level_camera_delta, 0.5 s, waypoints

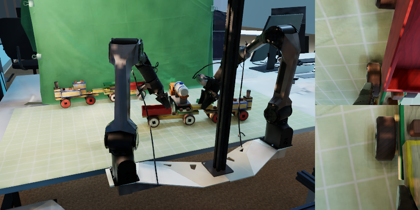R 203 416 1079, -50 87 -7, -17 -1 99, 31. L 33 399 1057, 48 88 7, -17 1 99, 72. Camera 499, 0 36 93, 100 0 0

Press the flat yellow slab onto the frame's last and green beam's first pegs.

R505514497497502496488 L500500499500501501501
